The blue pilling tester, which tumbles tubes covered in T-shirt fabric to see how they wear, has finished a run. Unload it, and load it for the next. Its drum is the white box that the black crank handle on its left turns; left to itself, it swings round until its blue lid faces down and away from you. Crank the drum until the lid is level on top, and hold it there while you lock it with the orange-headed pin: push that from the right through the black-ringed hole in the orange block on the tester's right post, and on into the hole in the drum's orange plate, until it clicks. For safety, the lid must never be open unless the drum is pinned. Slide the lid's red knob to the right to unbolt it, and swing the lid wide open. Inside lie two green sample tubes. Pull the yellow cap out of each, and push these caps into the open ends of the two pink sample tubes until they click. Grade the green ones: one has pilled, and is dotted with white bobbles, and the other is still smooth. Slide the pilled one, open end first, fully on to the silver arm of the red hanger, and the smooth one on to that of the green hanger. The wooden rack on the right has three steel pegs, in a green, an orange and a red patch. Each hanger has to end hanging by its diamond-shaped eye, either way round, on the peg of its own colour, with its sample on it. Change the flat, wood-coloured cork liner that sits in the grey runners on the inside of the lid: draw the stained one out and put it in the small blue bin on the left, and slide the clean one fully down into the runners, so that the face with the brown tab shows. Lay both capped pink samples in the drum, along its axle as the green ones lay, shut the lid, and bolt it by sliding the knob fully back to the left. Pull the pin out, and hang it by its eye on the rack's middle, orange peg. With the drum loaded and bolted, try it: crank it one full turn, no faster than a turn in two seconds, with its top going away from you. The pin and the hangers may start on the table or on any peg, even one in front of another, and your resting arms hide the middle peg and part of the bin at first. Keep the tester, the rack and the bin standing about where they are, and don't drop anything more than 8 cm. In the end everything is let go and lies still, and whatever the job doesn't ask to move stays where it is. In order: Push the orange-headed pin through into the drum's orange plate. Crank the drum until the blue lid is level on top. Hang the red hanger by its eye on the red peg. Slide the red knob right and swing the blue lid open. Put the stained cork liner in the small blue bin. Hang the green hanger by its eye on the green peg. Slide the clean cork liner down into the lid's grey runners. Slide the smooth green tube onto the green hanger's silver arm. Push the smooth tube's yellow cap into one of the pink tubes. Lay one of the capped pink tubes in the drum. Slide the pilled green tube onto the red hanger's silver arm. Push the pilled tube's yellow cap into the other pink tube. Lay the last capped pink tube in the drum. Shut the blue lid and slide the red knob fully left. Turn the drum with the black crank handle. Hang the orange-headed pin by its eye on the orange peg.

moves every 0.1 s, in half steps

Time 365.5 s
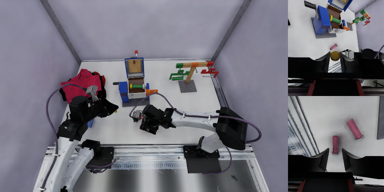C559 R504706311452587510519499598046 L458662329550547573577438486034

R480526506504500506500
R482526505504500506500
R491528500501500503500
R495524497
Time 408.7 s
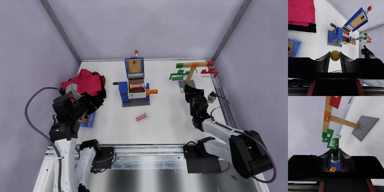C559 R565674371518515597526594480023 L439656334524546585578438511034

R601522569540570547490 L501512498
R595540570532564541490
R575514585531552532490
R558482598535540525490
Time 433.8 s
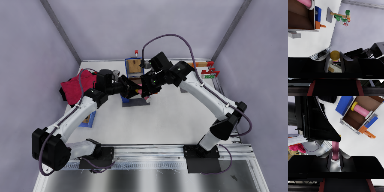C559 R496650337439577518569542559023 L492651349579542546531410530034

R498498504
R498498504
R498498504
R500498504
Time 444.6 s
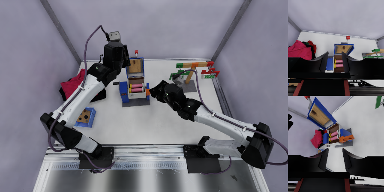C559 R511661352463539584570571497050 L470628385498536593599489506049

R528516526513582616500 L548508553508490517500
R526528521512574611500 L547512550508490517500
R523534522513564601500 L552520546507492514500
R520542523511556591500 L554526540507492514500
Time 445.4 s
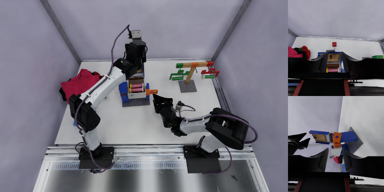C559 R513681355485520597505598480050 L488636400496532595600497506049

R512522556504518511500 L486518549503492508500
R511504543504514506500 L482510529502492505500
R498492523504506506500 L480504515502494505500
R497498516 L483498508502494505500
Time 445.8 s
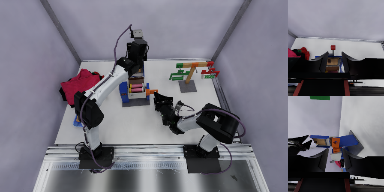C559 R515682359488519598500598481050 L488637404494532595600498507049

R500504515 L483500508500496504500
R500506515 L484502506500494504500
R500508513501506498500 L484504506500494504500
R503512508500504496500 L487504505
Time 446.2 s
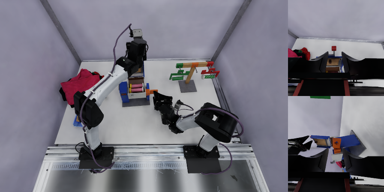C559 R514682360489518598499598482050 L487637404494531595600499507049

R507508503 L492504503
R507502503 L495506502
R506500501 L497504501
R504500500
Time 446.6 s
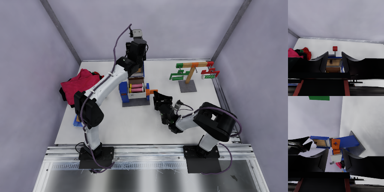C559 R514683361490518598499598482050 L486637405492531595600500509049

hold
hold
hold
hold
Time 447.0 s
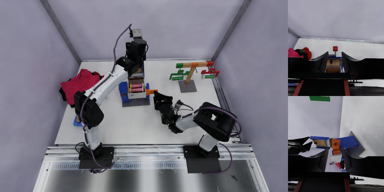C559 R515683361490518598500598482050 L486637405491531595600500509049

L500504509
L499508517
L497510525500498500500
L497510525
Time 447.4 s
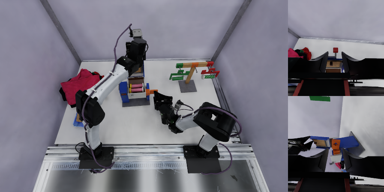C559 R515683361491518598501598482050 L486638407490531595599500510049

L499506522501498498500
L501504518
L499500517
L500500520
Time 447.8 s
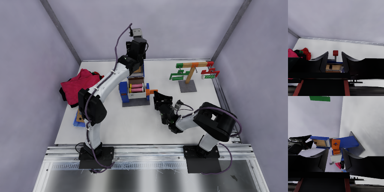C559 R515683361491518598501598482050 L485640410489531594599500512049

L499502517501498498500
L501502512
L505502504
hold
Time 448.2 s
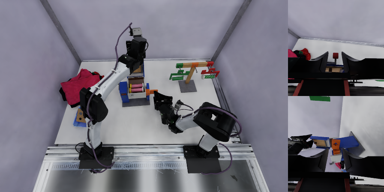C559 R515683361491518598501598482050 L485640412488531594599500513049

hold
hold
hold
hold
L501500498500502500460
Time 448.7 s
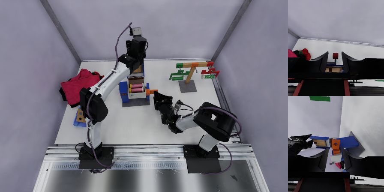C559 R515683361491518598501598482050 L485640412488530595599500513043

L501500498500502500460
L501502498500502500464
L501502498500502500483
L501502498500500500483
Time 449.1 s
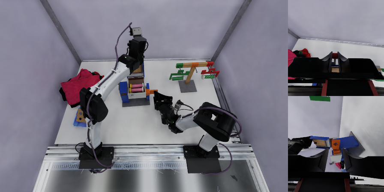C559 R515683361491518598501598482050 L485640412488530595599500512018

L501502498500500500483
L504496482498504499490
L509492467497506501490
L510486445497506501490
L508480426496504500490
L508478402
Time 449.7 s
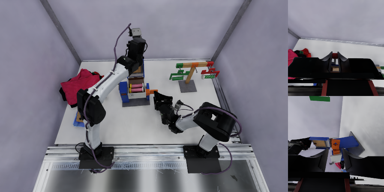C559 R515683361491518598501598482050 L485638408489529595599500511018

L509480390494500499490
L511492382494500499490
L511504382492498498490
L507510413495498497490
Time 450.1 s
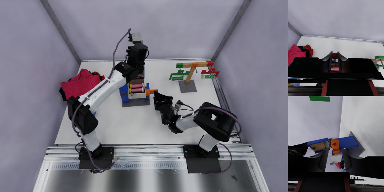C559 R515683361491518598501598482050 L486635393489529595599500511018

L508518416493498497490
L509524414495498497490
L508522426495498497490
L508526420495498497490
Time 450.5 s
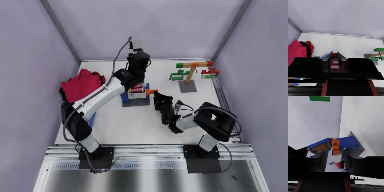C559 R515683361491518598501598482050 L487637383489531595599500511018

L509532418495498496490
L508530431495498496490
L508538426495498496490
L509542427495500496490
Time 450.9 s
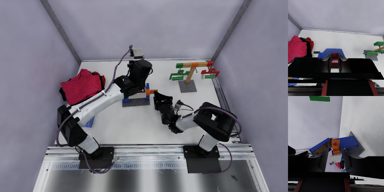C559 R515683361491518598501598482050 L488641374489532594599500511018

L506538439495500496490
L509544438495500496490
L511548439496500494490
L508544444496500494490
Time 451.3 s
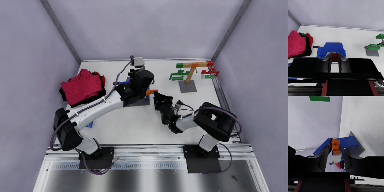C559 R515683361491518598501598482050 L489648366490535593599500511018

L510554445494500495490
L511558448494502495490
L510550454494502495490
L509556456494502495490
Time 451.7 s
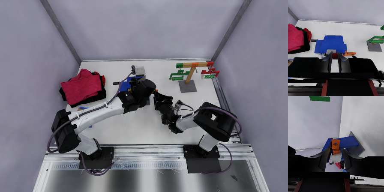C559 R515683361491518598501598482050 L490657360490537592599500511018

L510548465494502495490
L508542468495502496490
L508538473495502496490
L508534477496502494490
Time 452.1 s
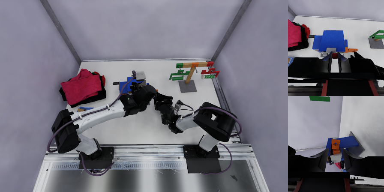C559 R515683361491518598501598482050 L490663357490540591599500510018

L507532479498502495490
L507530479497502497490
L506526483
L505524485
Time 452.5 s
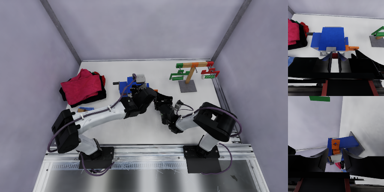C559 R515683361490518598501598482050 L490666355491541591600500510018

L505526485496502498490
L503526484
L503526484
L502526486
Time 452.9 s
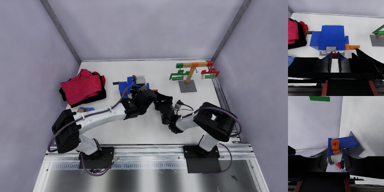C559 R515683361490518598501598482050 L490669355491541591600500510018

L504520486
L503516488
L503514488
L503514488
L503514488
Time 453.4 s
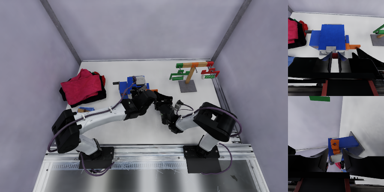C559 R515683361490518598501598482050 L490669354491541591600500510018

L503512488
L502510490
L502508490
L504508491
L502506490
L504506491
L504506491
L495506491496502500490
L488504492
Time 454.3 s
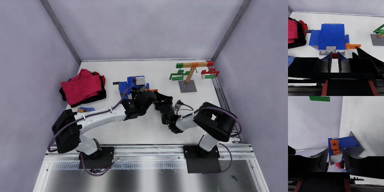C559 R515683361490518598501598482050 L490670354491541591600500509018

L482504492
L477502492
L477494494
L474492495
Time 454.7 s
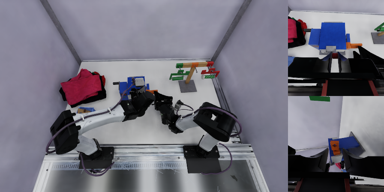C559 R515683361490518598501598482050 L489671353493542590600500508018

L473492496
L468492498
L472492498
L480492500
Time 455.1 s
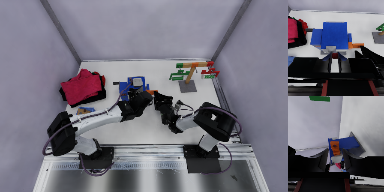C559 R515683361490518598501598482050 L487671353494543590600500507018

L485492500
L485492500
L485492500
L485492500
L487492500
L486492502
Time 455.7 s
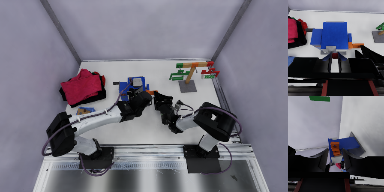C559 R515683361490518598501598482050 L487671352494543590600500506018

L486492502
L488492503
L488494501
L490494502502494501490
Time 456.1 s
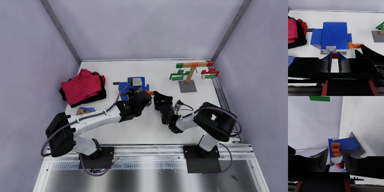C559 R515683361490518598501598482050 L486671352495544590600500505018

L489494504504494502490
L489494504504494502490
L495496502504498502517
L497498501504502502517
L498498499504502502516
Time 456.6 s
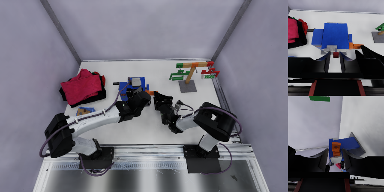C559 R515683361490518598501598482050 L485670352495543590600499506033

hold
L499502469496500505500
L493502435490496507500
L486476436486490491508
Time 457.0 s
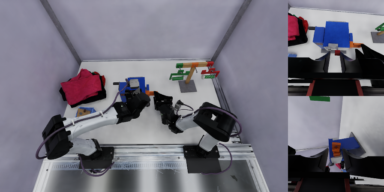C559 R515683361490518598501598482050 L484670347495545589600497508035

L476450452482484481508
L468418503477470450506
L468406536473462426500
L455426559469452411500
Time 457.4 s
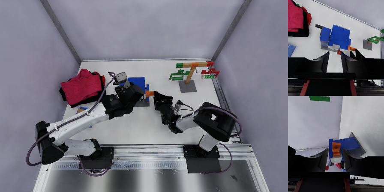C559 R515683361490518598501598482050 L477655349491552585592472527042

L453450564469450404500
L455488569473450402500
L459510574478450400500
L461536584487452399500
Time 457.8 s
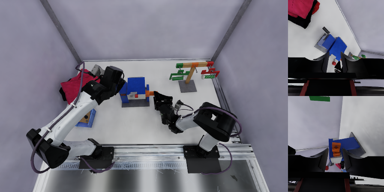C559 R515683361490518598501598482050 L461651361488563576555440558042

L464552591497452402500
L468586584500458414500
L473598578501464426500
L489596576502476444500
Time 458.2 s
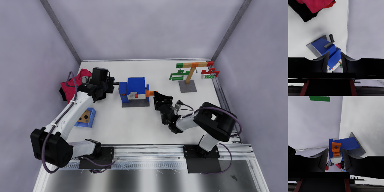C559 R515683361490518598501598482050 L448666369490570570510430571042

L497592578502486457500
L512582574501498474500
L517578567500504485500
L522550552502510492500
